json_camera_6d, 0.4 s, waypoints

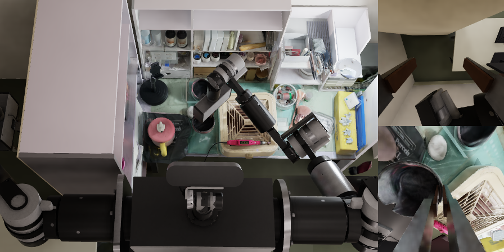R 79 -42 1829, -1 33 94, 72 -66 24, 6. L -509 31 1485, 0 35 94, -3 94 -35, 74. Camera 1830, 0 -33 -94
{"right": {"position": [0.079, -0.042, 1.829], "rotation": [-0.699, -0.676, 0.233, 0.715, -0.658, 0.236], "gripper": 0.006}, "left": {"position": [-0.509, 0.031, 1.485], "rotation": [0.999, 0.031, -0.013, -0.033, 0.936, -0.349], "gripper": 0.074}}

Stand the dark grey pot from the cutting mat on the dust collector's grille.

{"right": {"position": [0.103, -0.051, 1.813], "rotation": [-0.698, -0.678, 0.230, 0.716, -0.657, 0.234], "gripper": 0.000}, "left": {"position": [-0.509, 0.031, 1.485], "rotation": [0.999, 0.031, -0.013, -0.033, 0.936, -0.349], "gripper": 0.074}}
